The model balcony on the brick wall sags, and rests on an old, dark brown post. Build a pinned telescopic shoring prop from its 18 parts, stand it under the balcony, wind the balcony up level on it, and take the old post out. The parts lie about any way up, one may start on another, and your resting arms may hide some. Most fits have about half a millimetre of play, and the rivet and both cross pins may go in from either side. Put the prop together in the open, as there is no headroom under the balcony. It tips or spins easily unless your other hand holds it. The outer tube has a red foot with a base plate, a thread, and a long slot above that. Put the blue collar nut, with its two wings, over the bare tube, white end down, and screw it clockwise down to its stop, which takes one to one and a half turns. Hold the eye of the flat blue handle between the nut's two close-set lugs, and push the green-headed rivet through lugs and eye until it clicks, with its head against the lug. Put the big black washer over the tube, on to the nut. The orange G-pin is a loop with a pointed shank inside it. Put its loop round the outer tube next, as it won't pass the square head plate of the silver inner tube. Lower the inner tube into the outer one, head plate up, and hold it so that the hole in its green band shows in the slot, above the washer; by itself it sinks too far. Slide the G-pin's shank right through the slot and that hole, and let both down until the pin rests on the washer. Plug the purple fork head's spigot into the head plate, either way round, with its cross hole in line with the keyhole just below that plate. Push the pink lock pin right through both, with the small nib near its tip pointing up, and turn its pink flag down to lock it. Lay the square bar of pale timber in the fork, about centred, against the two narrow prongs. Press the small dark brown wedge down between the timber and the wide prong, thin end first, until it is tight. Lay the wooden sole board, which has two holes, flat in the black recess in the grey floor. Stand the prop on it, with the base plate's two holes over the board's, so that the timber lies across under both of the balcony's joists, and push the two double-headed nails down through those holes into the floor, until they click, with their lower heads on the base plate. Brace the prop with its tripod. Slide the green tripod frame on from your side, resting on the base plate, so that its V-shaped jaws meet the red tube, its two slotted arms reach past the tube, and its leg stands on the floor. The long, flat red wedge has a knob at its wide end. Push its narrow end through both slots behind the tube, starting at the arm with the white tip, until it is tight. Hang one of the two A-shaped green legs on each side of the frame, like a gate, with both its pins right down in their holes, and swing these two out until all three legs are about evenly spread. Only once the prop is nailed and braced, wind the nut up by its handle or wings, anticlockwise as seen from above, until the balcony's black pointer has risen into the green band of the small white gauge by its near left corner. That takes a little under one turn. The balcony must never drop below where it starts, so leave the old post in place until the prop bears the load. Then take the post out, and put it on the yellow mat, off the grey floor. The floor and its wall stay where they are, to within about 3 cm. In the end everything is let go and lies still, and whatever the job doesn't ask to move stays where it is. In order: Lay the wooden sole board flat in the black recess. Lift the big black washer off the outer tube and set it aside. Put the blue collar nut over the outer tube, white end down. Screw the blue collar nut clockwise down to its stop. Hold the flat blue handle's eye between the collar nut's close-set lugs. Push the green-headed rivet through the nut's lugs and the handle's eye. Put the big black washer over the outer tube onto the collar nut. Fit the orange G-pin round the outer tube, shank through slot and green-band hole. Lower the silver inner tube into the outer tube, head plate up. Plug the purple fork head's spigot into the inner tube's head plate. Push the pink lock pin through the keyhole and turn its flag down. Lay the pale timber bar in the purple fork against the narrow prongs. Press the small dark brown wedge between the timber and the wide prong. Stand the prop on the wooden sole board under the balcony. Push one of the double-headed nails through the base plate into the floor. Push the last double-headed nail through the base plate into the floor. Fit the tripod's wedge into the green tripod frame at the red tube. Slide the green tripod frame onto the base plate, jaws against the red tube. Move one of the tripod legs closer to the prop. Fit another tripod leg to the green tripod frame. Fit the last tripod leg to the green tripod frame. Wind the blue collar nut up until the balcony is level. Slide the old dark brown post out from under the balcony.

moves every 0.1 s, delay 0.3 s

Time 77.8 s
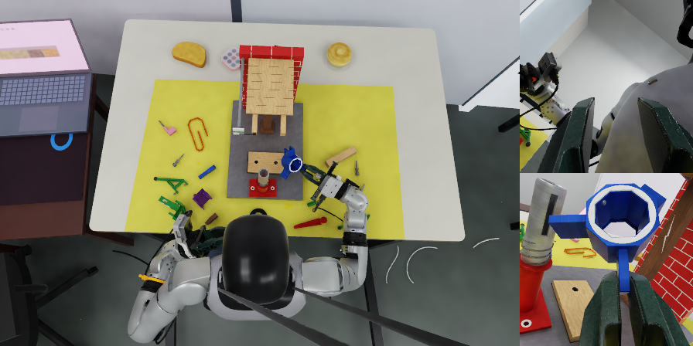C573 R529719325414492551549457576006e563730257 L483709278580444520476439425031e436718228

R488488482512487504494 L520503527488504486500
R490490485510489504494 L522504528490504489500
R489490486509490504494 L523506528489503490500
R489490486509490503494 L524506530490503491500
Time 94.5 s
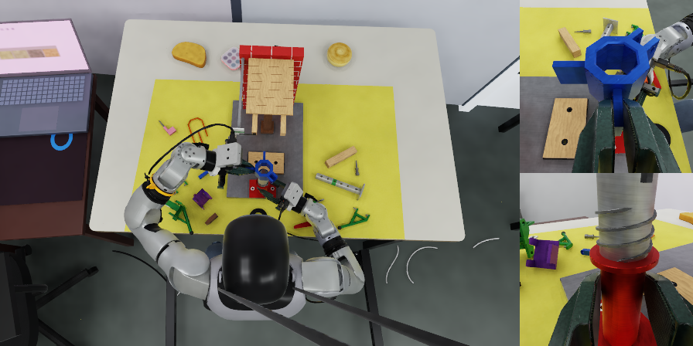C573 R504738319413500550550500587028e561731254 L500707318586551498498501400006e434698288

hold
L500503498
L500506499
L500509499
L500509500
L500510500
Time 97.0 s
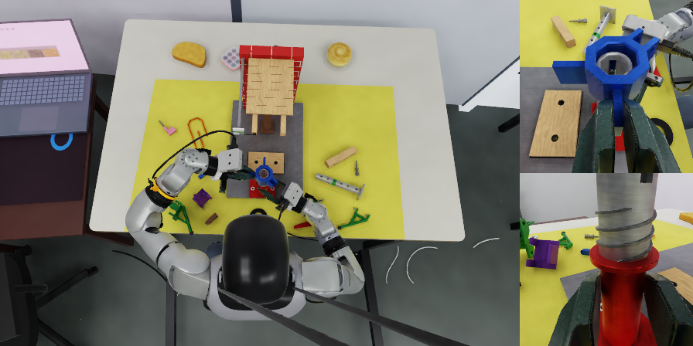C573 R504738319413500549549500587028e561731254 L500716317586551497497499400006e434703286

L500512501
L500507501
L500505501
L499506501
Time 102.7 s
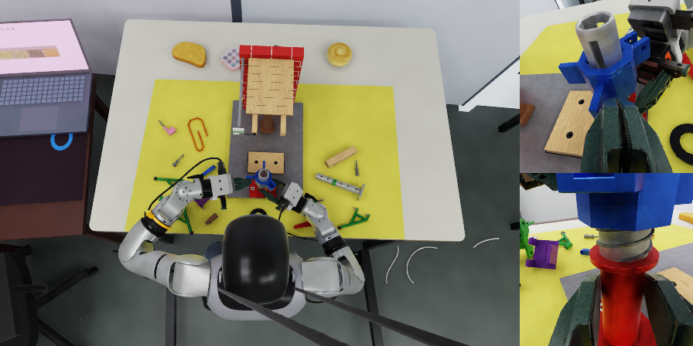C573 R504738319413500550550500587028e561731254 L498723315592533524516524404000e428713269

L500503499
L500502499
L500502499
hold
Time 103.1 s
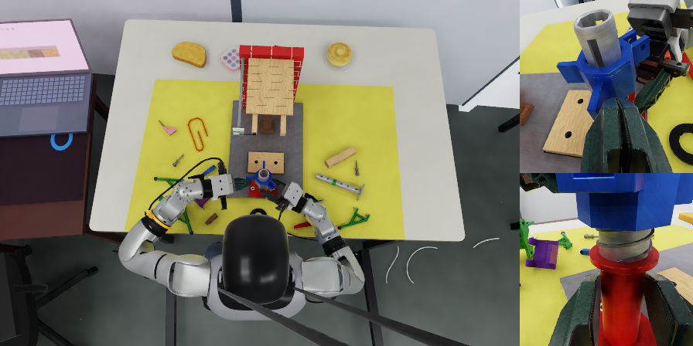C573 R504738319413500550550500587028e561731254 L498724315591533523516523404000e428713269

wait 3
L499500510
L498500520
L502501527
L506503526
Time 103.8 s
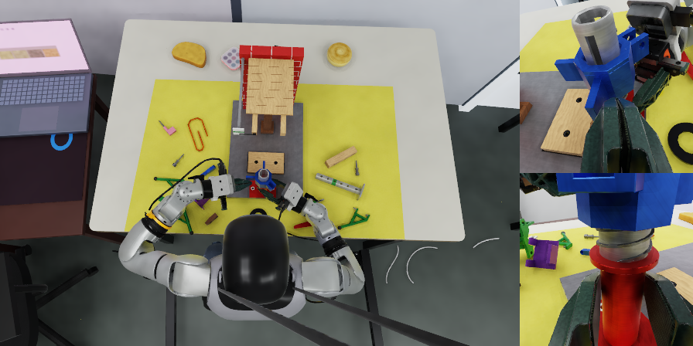C573 R504738319413500550550500587028e561731254 L498724315591533523516523404000e428714269

L511503521
L511504516
L511503512
L506502508
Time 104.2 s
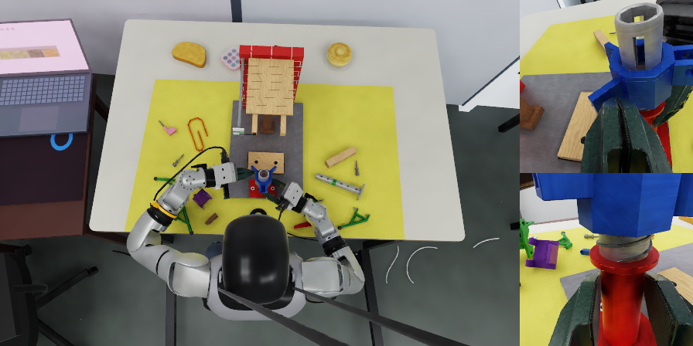C573 R504738319413500550550500587028e561731254 L500724323592533523516523404000e432715275

L506501506
L507500504
L508499504
L508499504
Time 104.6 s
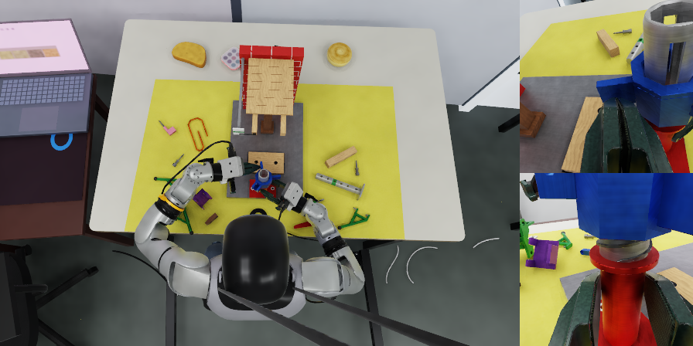C573 R504738319413500550550500587028e561731254 L504725326591534523516522404000e435716279

L508499504
L508498503
L505498503
L503498502
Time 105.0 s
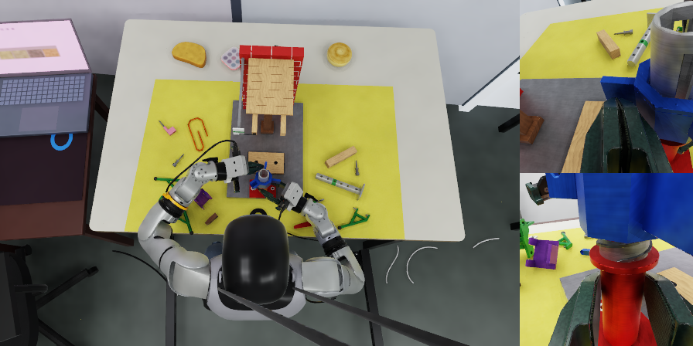C573 R504738319413500550550500587028e561731254 L506726327591534523516522404000e437716281

L501498502
L501497502
L501497501
L501497501
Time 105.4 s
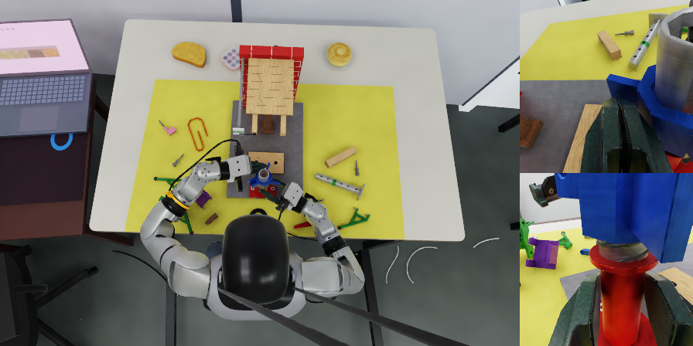C573 R504738319413500550550500587028e561731254 L508726327591534523516522404000e438717282

L500498501
hold
hold
hold
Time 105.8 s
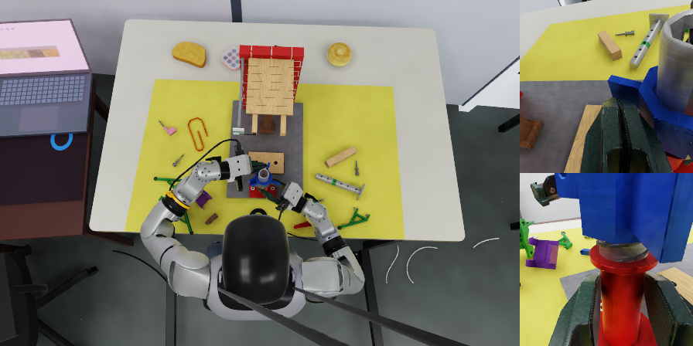C573 R504738319413500550550499587028e561731254 L508726328591534523516522404000e438717282

hold
L491499505
L482499510
L473488509
L470478505
L471469486
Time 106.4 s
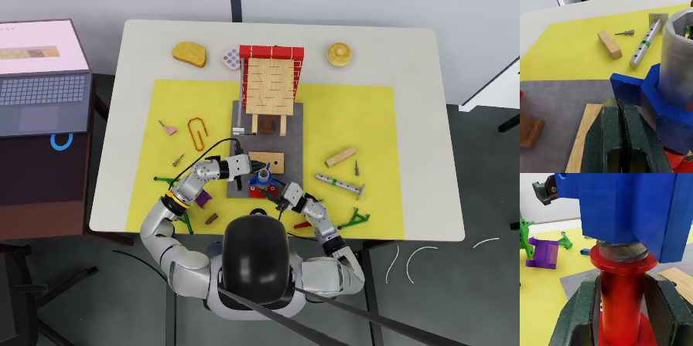C573 R504738319413500550550499587028e561731254 L508726328591534522515522404000e438716282

L474466471
L484474459
L494482457
L499488459
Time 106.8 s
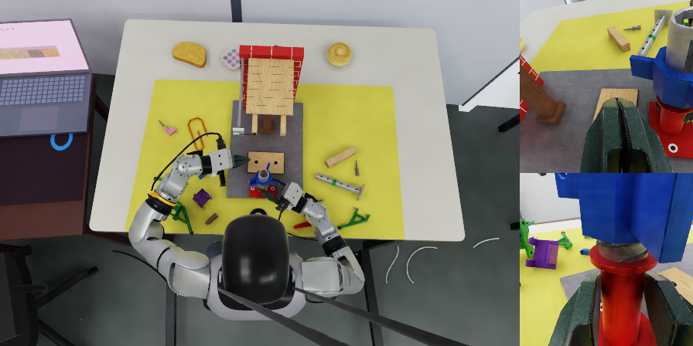C573 R504738319413500550550499587028e561731254 L495719328590536525517524404000e432711278

L502495460
L505499460
L507501463502500499500
L514508480
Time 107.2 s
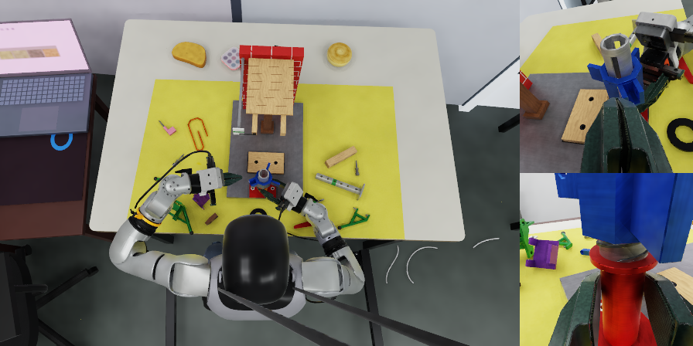C573 R504738319413500550550499587028e561731254 L492715316591535524516523404000e425707268

L518514495
L518521502
L513525501497499502500
L509521501497499502500
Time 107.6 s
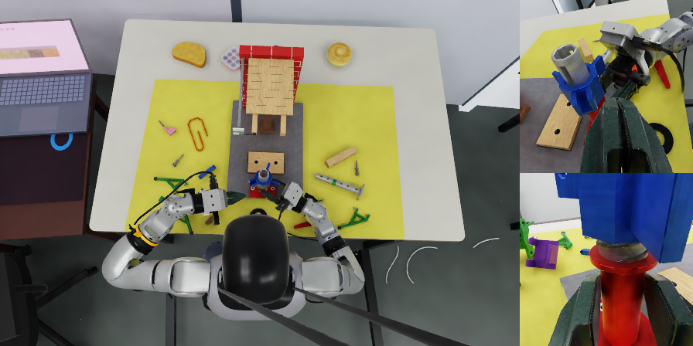C573 R504738319413500550550499587028e561731254 L495715304591532524516525405000e423707260

L506515505497499502500
L505510507497499502500
L504508507497499501500
L503508506497499501500
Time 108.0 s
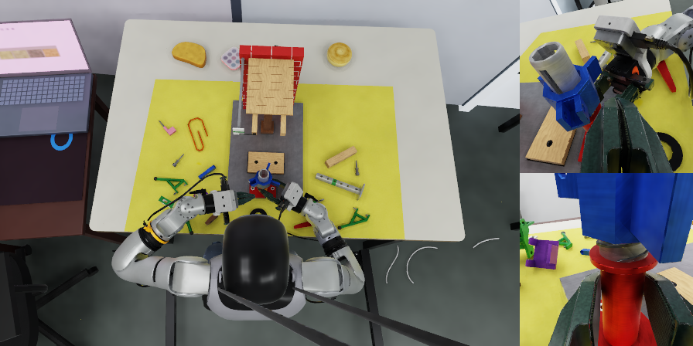C573 R504738319413500550550499587028e561731254 L500721305592532524516526405000e425712264

L503507506
L503507507
L503507506
L501506503
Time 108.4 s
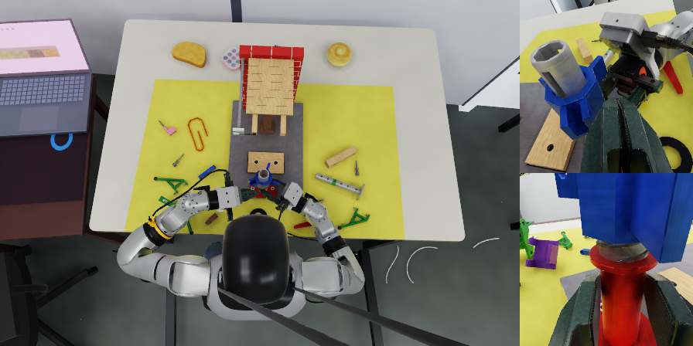C573 R504738319413500550550499587028e561731254 L502722307592533524516525404000e427713267

L499506500
L499505499
L499504499
L499504499
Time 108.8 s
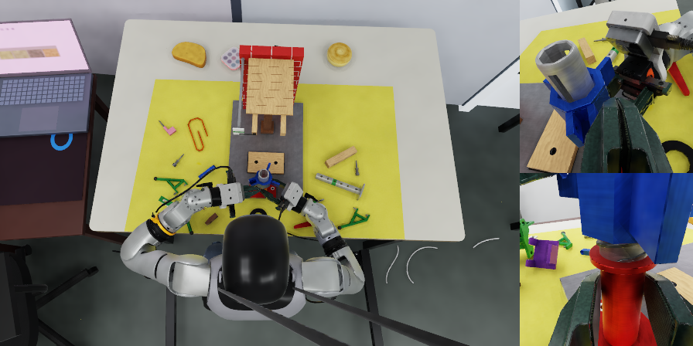C573 R504738319413500550550499587028e561731254 L504722309591533524516525404000e428714269

L499504499
L499503500
hold
hold
hold
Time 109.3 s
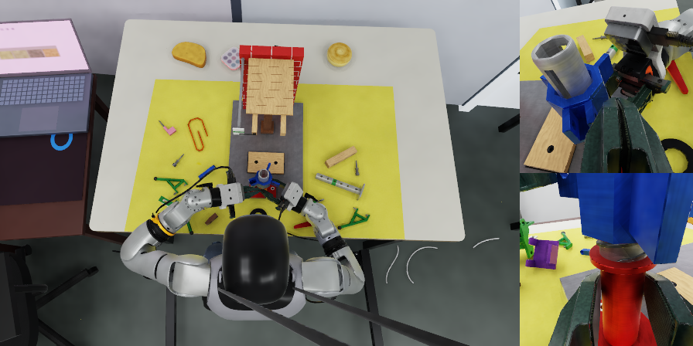C573 R504738319413500550550499587028e561731254 L503723309591534524516524404000e428714269

hold
L493500506
L487500513
L486499520
L489498524
L495498527
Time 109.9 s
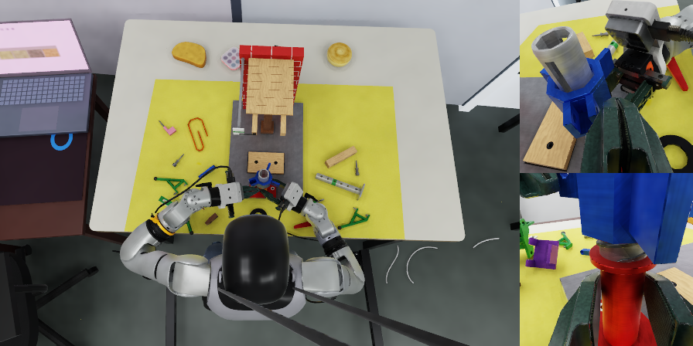C573 R504738319413500550550499587028e561731254 L502724310591535523516523404000e428714269

L500499527
L506501523
L509501518
L509501513
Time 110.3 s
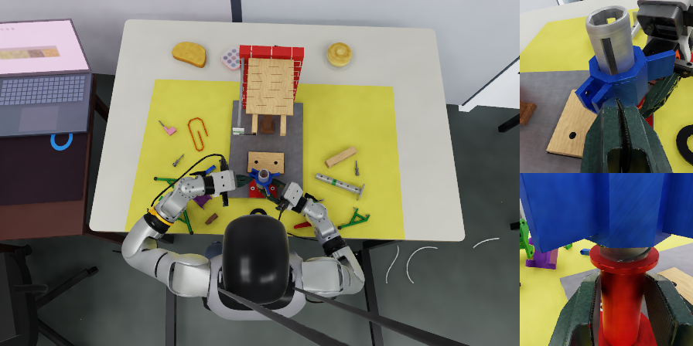C573 R504738319413500550550499587028e561731254 L499724318591534524516523404000e429714272

L506500508
L506500505
L507498504
L509498504
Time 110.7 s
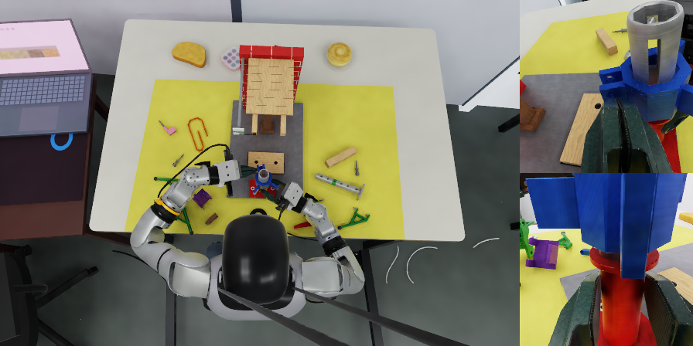C573 R504738319413500550550499587028e561731254 L501725324591534524516523404000e433715277

L509498505
L509497505
L508497505
L505497503
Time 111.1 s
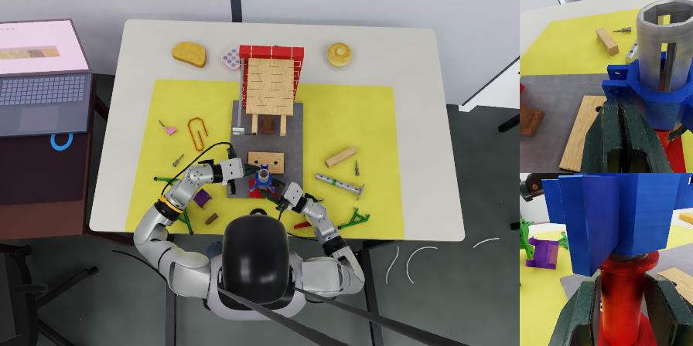C573 R504738319413500550550499587028e561731254 L504725325591534523516522404000e435716279

L503497502
L502497502
L502496502
L502496501
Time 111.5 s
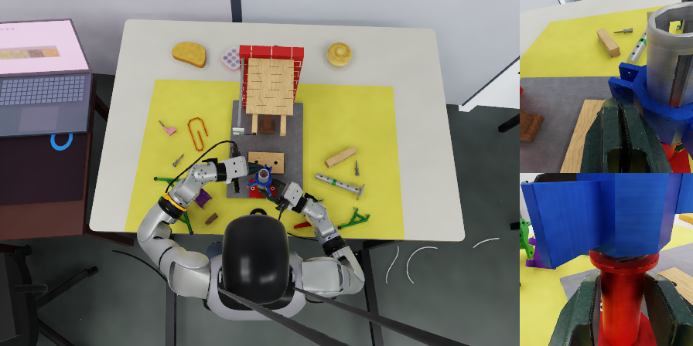C573 R504738319413500550550499587028e561731254 L506726326591535523516522404000e436716280

L502495501
L501496501
L501497500
L501498500
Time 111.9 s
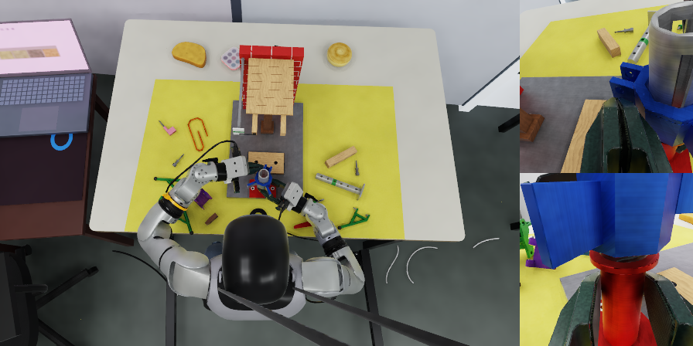C573 R504738319413500550550499587028e561731254 L506726327591535523516522404000e437716281

hold
L493498508
L486497515
L485481505
L487465491
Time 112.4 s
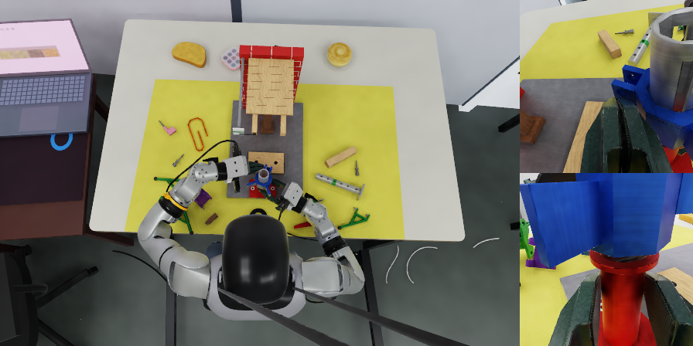C573 R504738319413500550550499587028e561731254 L506725327591534523516523404000e436716281

L490454472
L492453463
L493481462499500499500
L494509465
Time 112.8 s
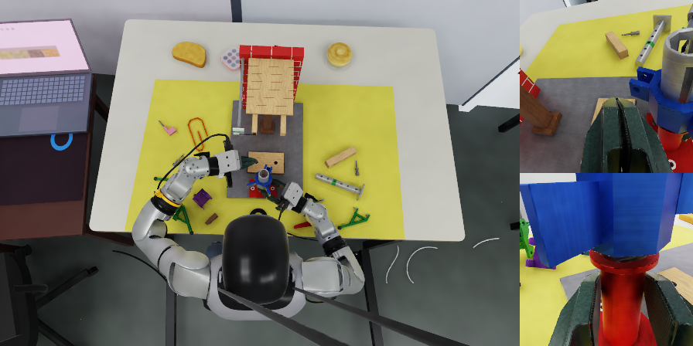C573 R504738319413500550550499587028e561731254 L501717328590535525517525405000e434712280

L495523470
L496523477
L497523484503500500500
L497523488
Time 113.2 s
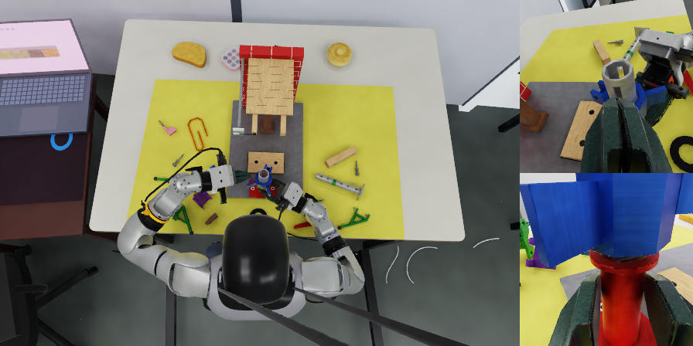C573 R504738319413500550550499587028e561731254 L498712317590535525517522404000e428709274

L498520490
L498518491
L499511494
L503508499
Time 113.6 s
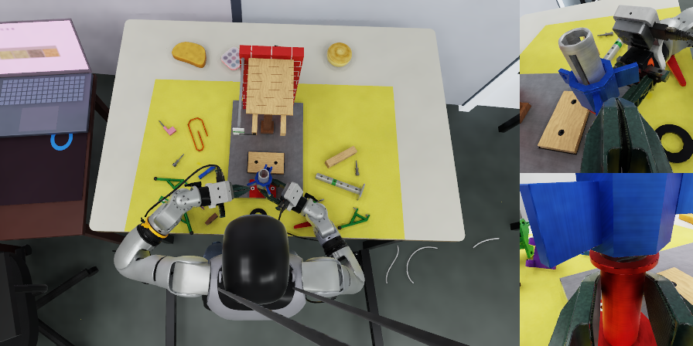C573 R504738319413500550550499587028e561731254 L497721309591534525518523404000e426713264

L506507503
L506508504
L504510504
L504510504
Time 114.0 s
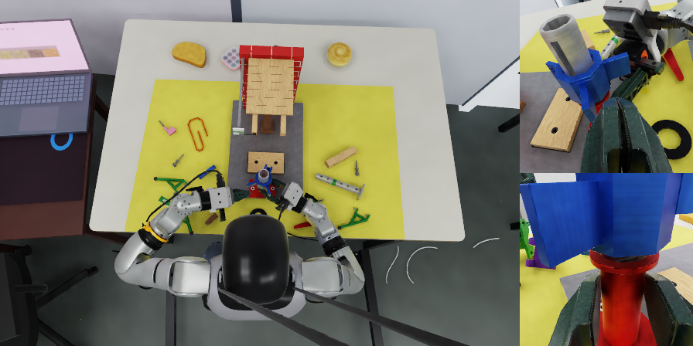C573 R504738319413500550550499587028e561731254 L497723308591533525517526405000e426714262

L505510504
L504509503
L502508501
L500506500
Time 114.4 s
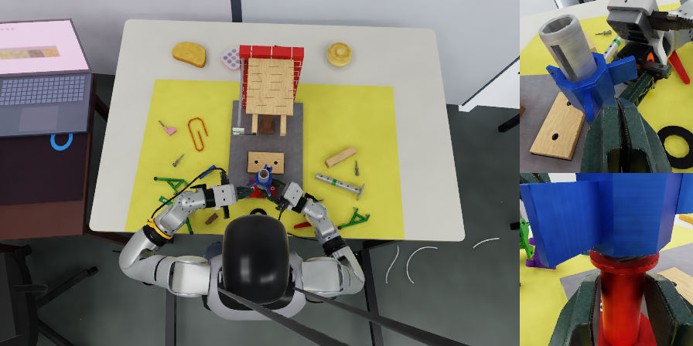C573 R504738319413500550550499587028e561731254 L500725310591533525517526405000e428716265

L499505500
L499505500
L499505499
L499504499
